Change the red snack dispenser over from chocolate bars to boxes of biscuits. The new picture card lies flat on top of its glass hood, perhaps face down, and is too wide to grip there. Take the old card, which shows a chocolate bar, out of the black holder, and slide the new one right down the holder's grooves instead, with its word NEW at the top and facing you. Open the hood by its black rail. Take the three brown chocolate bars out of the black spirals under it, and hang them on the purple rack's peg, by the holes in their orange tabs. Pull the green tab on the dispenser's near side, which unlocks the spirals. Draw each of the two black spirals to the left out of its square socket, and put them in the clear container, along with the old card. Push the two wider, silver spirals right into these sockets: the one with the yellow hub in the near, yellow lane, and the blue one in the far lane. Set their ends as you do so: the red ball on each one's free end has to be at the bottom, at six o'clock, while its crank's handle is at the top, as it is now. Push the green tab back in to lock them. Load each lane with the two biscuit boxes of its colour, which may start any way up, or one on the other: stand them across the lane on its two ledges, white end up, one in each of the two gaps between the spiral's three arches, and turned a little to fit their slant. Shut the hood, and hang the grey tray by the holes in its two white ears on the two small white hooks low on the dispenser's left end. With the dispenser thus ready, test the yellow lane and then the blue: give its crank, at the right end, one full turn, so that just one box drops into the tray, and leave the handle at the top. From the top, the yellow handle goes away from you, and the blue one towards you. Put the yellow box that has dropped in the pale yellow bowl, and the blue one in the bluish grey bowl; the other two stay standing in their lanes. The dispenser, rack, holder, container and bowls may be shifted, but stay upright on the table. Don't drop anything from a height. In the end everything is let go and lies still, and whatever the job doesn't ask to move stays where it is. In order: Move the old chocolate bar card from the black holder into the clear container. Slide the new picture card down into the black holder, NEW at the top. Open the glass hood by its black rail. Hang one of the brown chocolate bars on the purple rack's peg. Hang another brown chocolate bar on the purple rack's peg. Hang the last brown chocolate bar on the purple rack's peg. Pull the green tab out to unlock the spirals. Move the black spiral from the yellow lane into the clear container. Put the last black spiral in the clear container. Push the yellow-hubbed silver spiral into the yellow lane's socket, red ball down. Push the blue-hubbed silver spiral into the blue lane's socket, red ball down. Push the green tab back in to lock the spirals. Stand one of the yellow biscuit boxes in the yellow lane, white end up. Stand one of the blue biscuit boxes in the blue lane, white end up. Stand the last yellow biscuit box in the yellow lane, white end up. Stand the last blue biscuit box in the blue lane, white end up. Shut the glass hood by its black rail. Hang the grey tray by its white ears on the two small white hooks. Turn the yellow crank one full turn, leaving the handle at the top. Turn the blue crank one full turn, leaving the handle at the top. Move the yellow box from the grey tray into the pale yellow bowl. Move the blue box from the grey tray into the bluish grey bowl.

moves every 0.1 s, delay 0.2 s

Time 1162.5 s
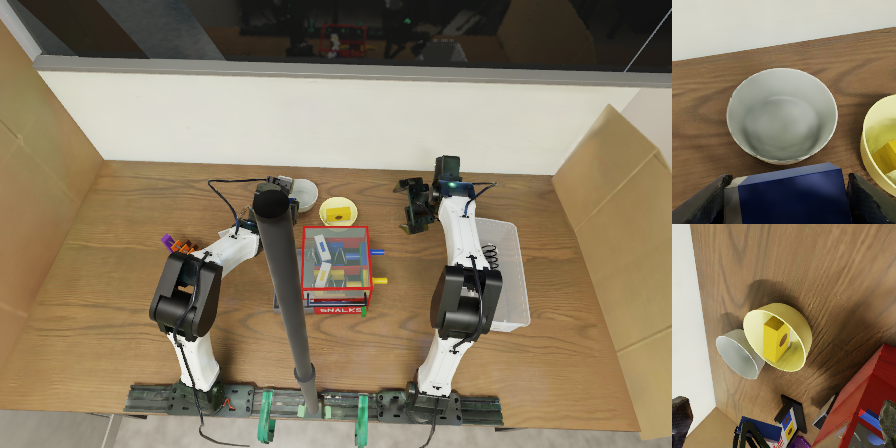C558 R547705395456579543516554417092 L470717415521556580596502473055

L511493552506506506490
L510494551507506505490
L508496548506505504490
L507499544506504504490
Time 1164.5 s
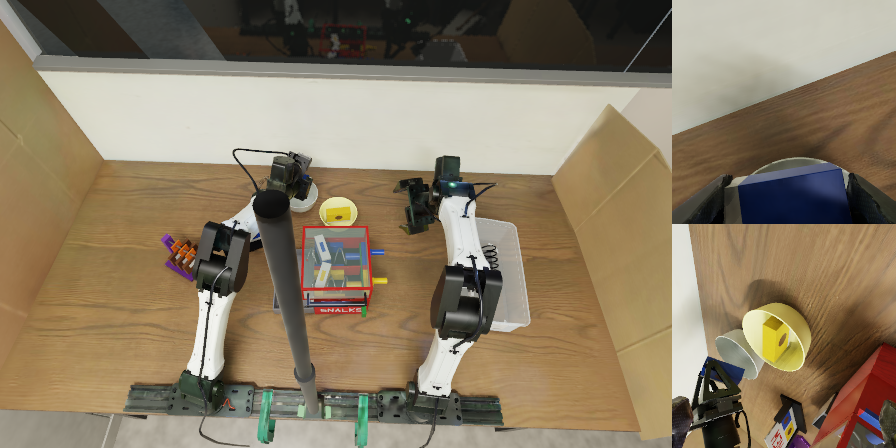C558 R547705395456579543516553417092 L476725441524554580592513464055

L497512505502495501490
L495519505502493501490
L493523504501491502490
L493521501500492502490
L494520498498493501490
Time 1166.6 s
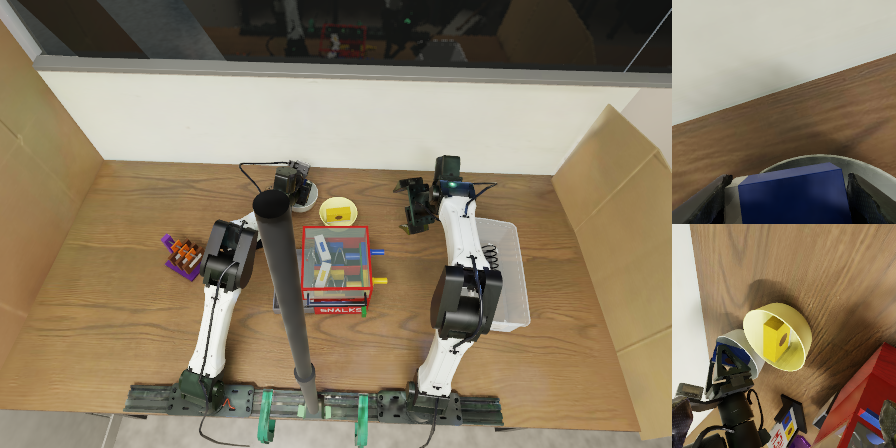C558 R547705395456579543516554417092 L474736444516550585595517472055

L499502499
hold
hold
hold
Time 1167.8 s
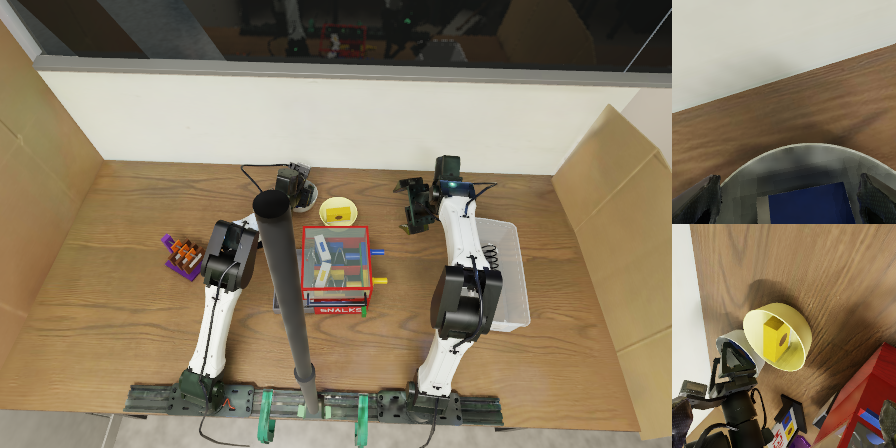C558 R547705395456579543516554417092 L474737444516551584595516473066

L499471494
L499458493
L498446493504500499500
L497437493506500499500
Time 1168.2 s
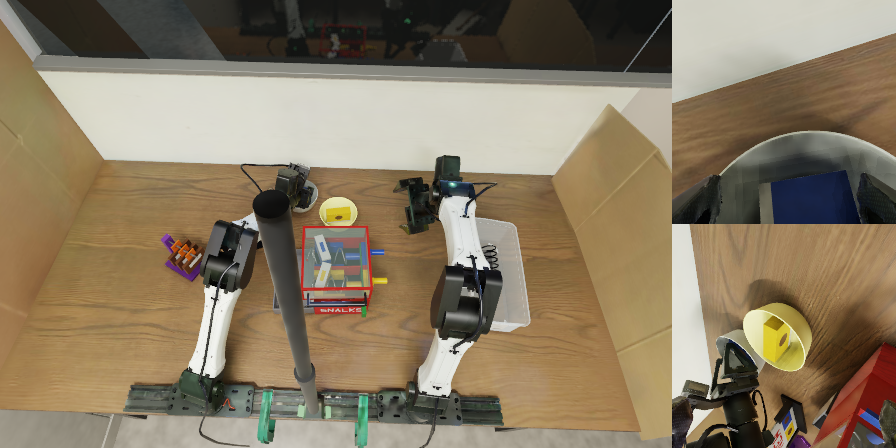C558 R547705395456579543516554417092 L473737441515556582595516472066

L489439490506498499505
L481445486506497499505
L467448478504495499512
L452447473503492499509
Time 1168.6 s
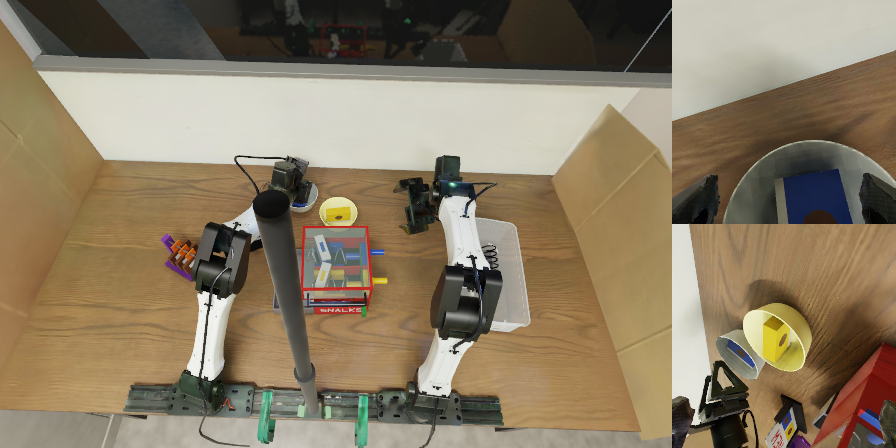C558 R547705395456579543516554417092 L472724438515554583595516473070

L441440469504490499514
L438434468506489499510
L444436468506490499508
L449443469505491499500
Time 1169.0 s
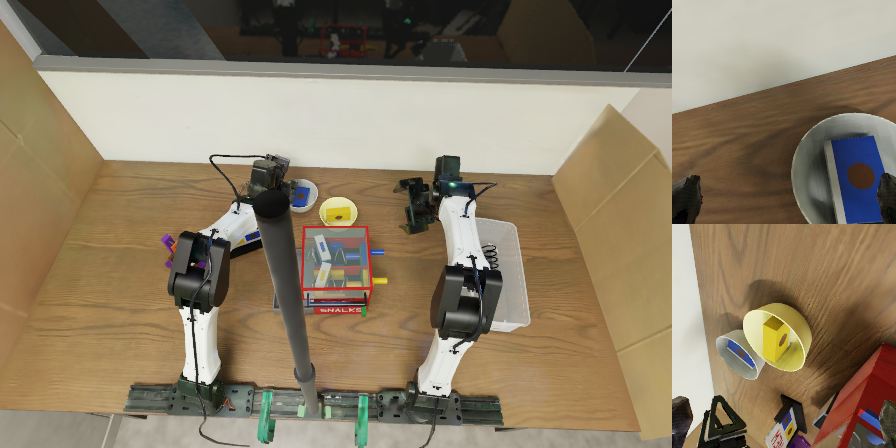C558 R547705395456579543516554417092 L455712428507555584597516482089

L461457475504493500500
L471467481503495500500
L485478489502497500500
L492484493
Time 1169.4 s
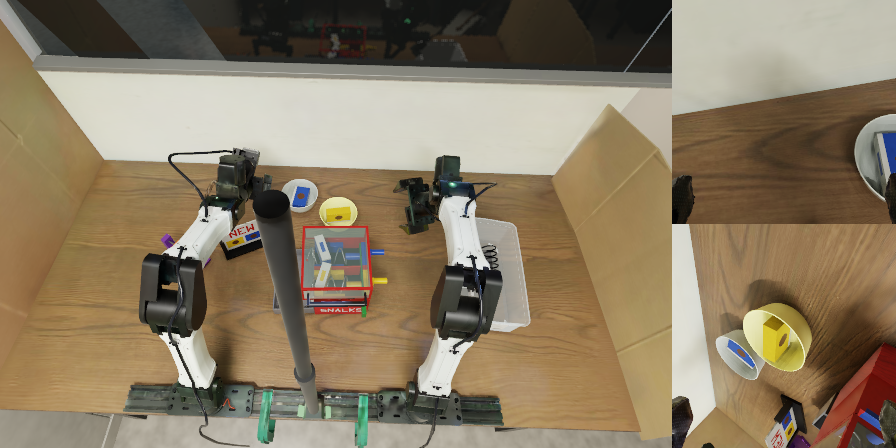C558 R547705395456579543516554417092 L440699421499552585598516491092

L496486496
L496486496503500500500
L496486496503500500500
L496485497503500500500
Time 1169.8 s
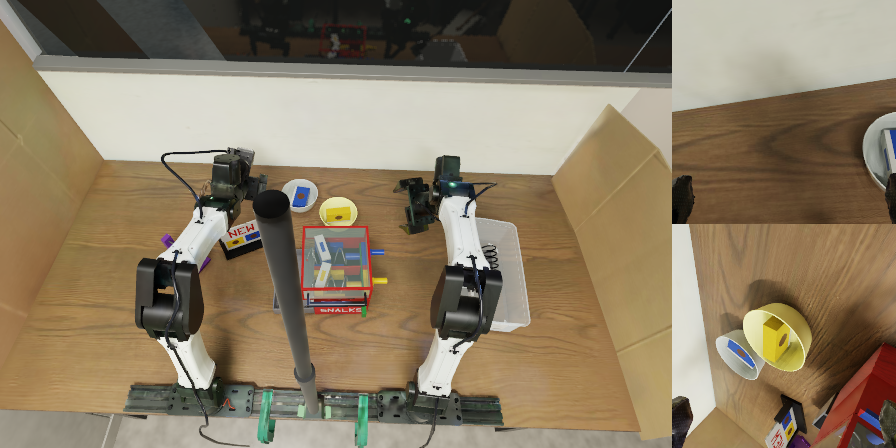C558 R547705395456579543516554417092 L439699420498553585598516492092

L497485498503500500500
L499489499
L500495500
hold
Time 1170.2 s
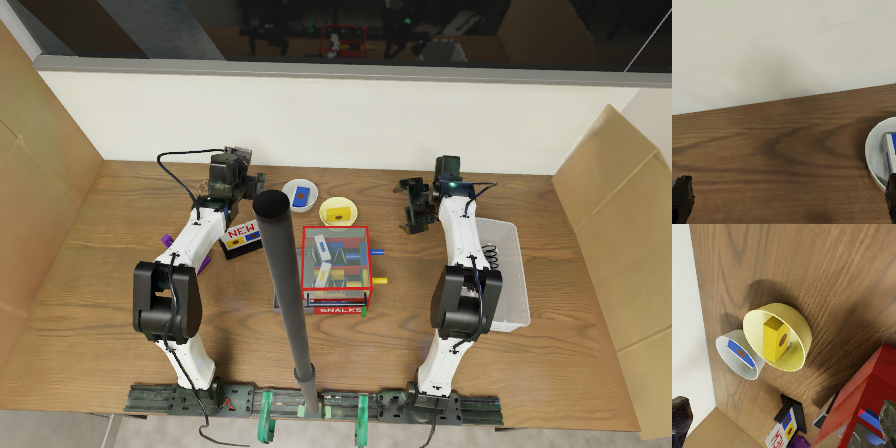C558 R547705395456579543516554417092 L438695419498551586598516493092

hold
hold
hold
hold
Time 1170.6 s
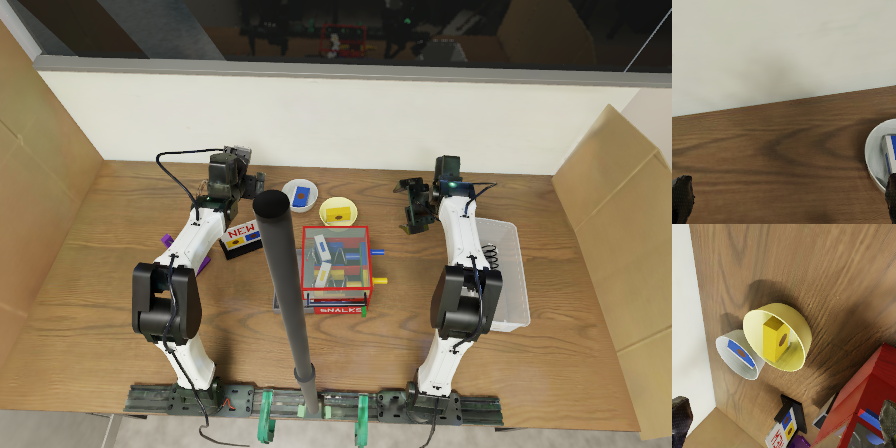C558 R547705395456579543516554417092 L438695419498551586598516493092

hold
hold
hold
hold
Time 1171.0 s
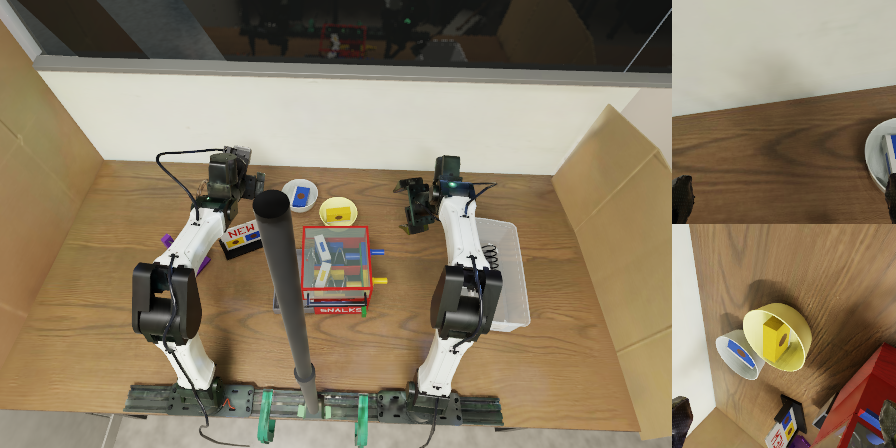C558 R547705395456579543516554417092 L438695419498551586598516493092

hold
hold
hold
hold
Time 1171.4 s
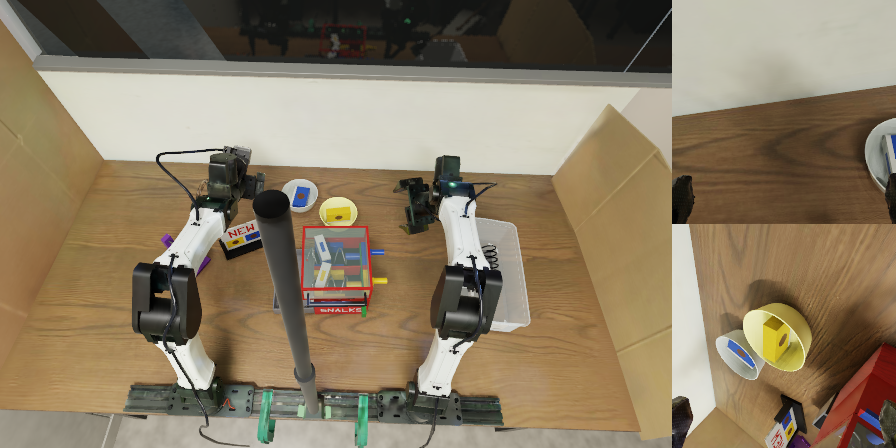C558 R547705395456579543516554417092 L438695419498551586598516493092

done
